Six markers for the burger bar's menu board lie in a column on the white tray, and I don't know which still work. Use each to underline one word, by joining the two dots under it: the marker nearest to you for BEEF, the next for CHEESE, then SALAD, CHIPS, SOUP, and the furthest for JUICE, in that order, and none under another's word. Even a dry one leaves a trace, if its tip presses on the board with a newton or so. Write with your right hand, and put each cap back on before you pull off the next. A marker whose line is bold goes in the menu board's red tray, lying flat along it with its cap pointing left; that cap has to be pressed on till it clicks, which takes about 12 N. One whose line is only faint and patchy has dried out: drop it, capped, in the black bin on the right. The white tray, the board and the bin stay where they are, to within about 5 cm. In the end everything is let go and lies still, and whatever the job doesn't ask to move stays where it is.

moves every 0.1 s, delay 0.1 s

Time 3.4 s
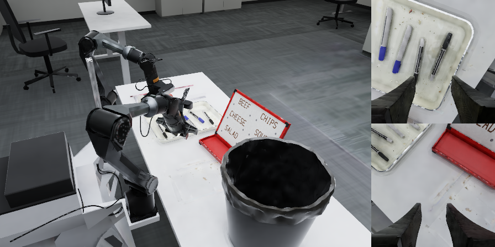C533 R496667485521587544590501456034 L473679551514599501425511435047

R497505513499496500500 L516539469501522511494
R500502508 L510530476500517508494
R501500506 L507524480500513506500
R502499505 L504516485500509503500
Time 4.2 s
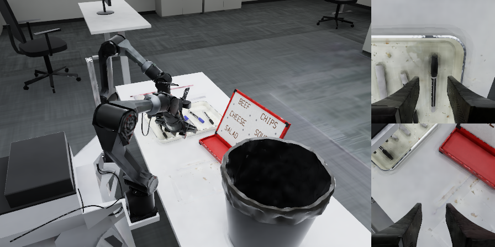C533 R495669489519588543591501459033 L477695540497600502408498460038

L502500496
L501500496
L501500496
L501500497
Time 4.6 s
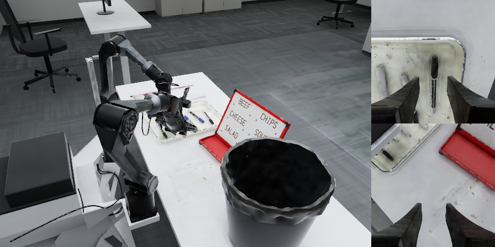C533 R495669490519588544592500460033 L478695540497600501408498461038

hold
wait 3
L500503500
L500506499
L500507499
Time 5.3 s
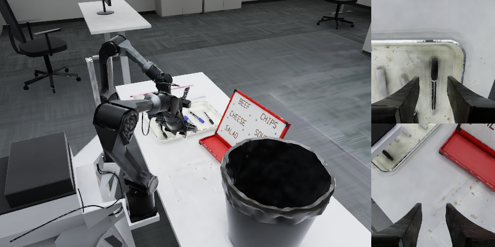C533 R495669490519588543592500460033 L478696539498600501408498461038

L498508500
L497510500
L496509500
L495510500
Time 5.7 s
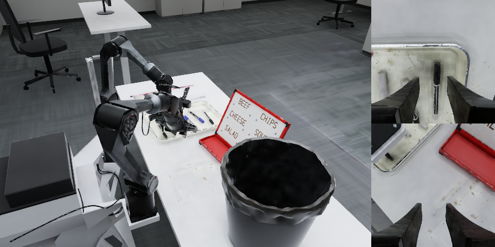C533 R495669490519588543592500460033 L479698538499600500408499461038

L495511501
L494510501
L494511501
L494511501
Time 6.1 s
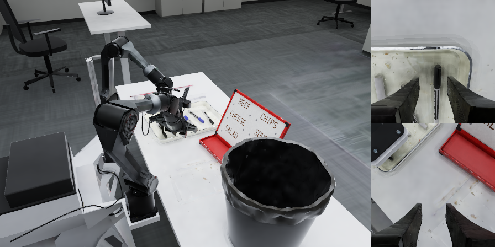C533 R495669490519588543592500460033 L479700538499600500408499462038

L494510501
L494510501
L495510501
L495510501
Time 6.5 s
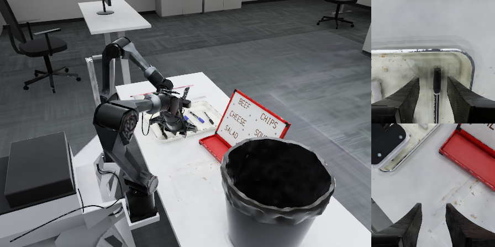C533 R495669490519588543592500460033 L479702538499600500408499462038

L494510501
L494510501
L494510502
L494510502
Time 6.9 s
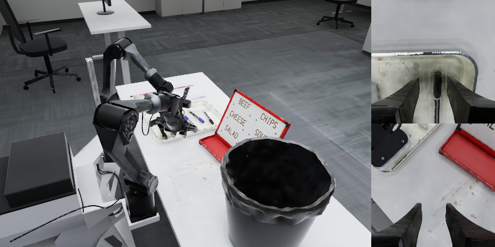C533 R495669490519588543592500460033 L479705537499600500407499462038

L494510502
L494510502
L494509502
L494509502
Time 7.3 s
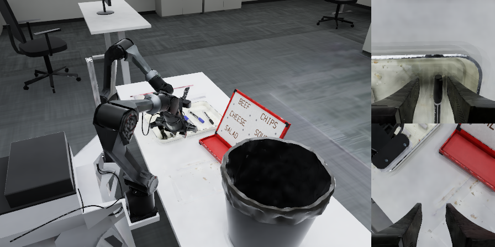C533 R495669490519588543592500460033 L479707537499600500407499462038

L494509502
L494509502
L500500500500500500500
hold
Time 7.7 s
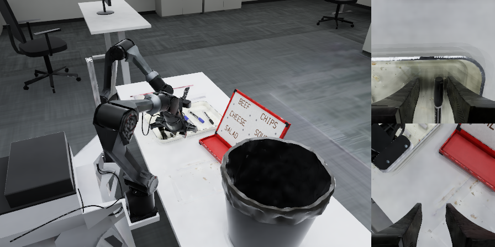C533 R495669490519588543592500460033 L479708537499600500407499462037

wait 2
R495500514 L499501500501499501463
R489500528 L499501500501499502463
R489499529 L498501501501499502477
R493499523 L498501501501499502486
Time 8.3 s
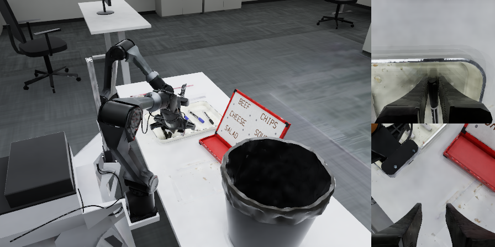C533 R493670495518588543592500461033 L480708537499600500408499462014

R496499513 L498495501501500501487
R498500509 L498489501501500501487
R499500504 L500478501499496502490
R499500502 L503467501498491501490
